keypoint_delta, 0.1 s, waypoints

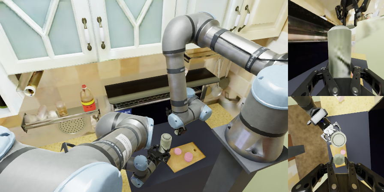R 219 852 744, -5 100 0, -21 -1 98, 44. L 147 1000 733, 62 4 79, 79 1 -62, 71. Camera 1203, 0 61 80, 100 0 0

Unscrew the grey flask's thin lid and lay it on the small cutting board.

R569581522492500537518501461 L497502504465483528531514475
